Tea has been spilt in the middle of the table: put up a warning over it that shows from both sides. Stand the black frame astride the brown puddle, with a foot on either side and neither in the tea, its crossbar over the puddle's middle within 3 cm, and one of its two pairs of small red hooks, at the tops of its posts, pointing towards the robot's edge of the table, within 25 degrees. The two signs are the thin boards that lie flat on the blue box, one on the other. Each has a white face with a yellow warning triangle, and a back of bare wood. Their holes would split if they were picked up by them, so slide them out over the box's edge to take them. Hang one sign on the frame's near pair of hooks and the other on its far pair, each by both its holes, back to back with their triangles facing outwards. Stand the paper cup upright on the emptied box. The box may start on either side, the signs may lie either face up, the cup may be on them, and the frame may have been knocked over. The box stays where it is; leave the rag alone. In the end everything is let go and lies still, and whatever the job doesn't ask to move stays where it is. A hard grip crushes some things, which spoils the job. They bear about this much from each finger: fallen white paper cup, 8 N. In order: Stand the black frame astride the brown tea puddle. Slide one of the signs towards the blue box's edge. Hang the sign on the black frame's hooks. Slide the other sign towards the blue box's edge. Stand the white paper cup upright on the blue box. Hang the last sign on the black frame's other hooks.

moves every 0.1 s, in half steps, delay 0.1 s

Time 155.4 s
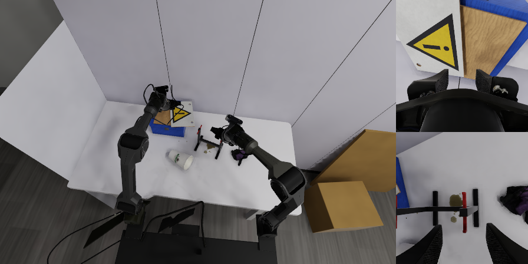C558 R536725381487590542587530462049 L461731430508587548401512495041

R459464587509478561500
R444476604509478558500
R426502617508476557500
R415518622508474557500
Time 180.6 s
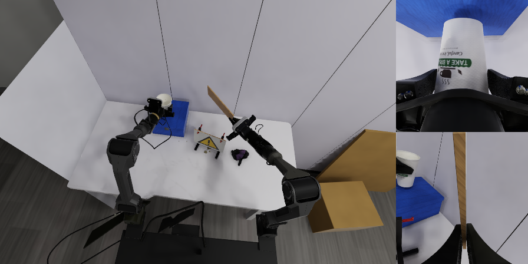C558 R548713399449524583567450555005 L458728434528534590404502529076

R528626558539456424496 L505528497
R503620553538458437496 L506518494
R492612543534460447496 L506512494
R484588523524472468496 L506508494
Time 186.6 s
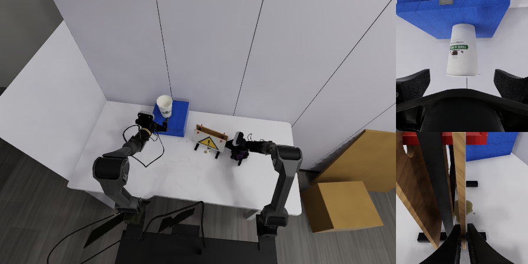C558 R540759388422550537541497591015 L451722409528534590405501530099

hold
hold
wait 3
R517490489
R533478481
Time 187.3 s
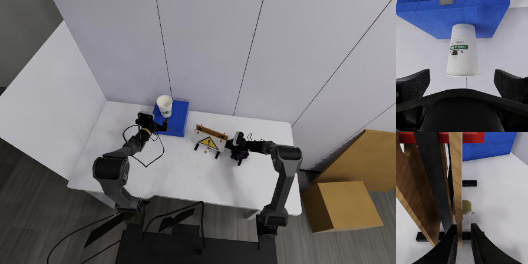C558 R542759388422551537541497591015 L451722409528534590405501530099

R547460474500502500500
R550444467503502501500
R547428462507506500518
R543418460510508501518
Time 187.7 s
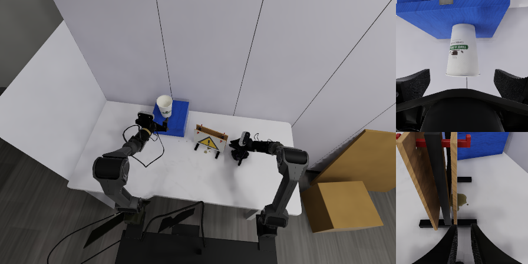C558 R551752385424551540543494590024 L451722409528534590405501530099

R529426464510508501515
R520440468508508502508
R506464477504504502500
R499482484
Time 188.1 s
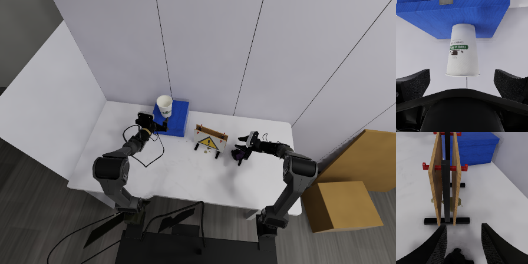C558 R556742382427549547547488587039 L451722409528534590405501530099

R495492489
R495494489
R495494489
R493494490
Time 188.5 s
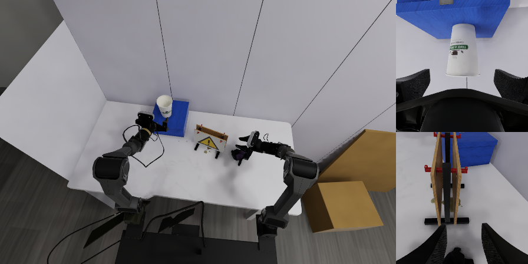C558 R556741381426549547547488587039 L451722409528534590405501530099

R495494492
R497496495
hold
hold
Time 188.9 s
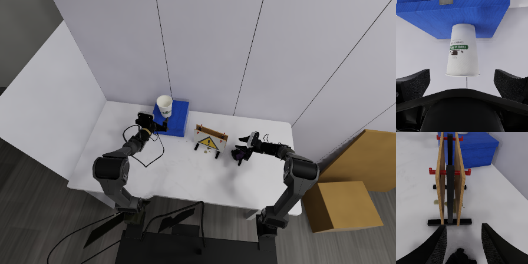C558 R555741380426548546547489587039 L451722409528534590405501530099

hold
hold
hold
hold
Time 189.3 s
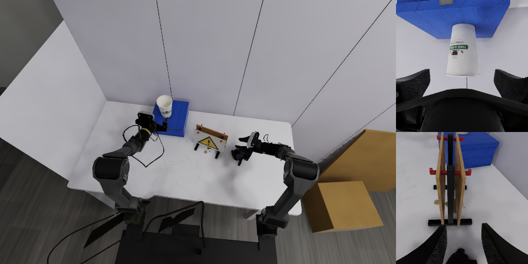C558 R555741380426548546547489587039 L451722409528534590405501530099

hold
hold
hold
hold
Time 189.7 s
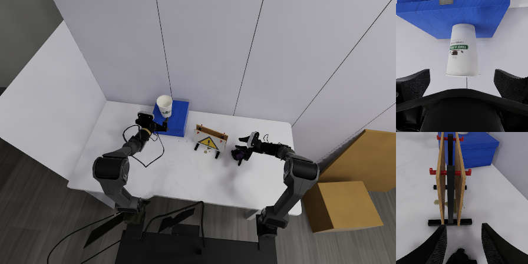C558 R555741380426548546547489587039 L451722409528534590405501530099

hold
hold
hold
hold
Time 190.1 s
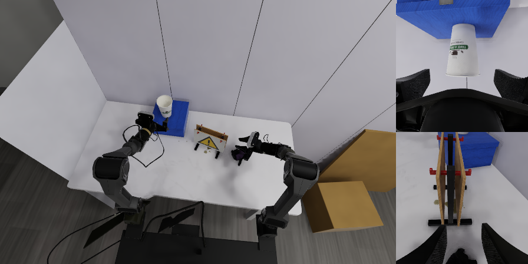C558 R555741380426548546547489587039 L451722409528534590405501530099

done
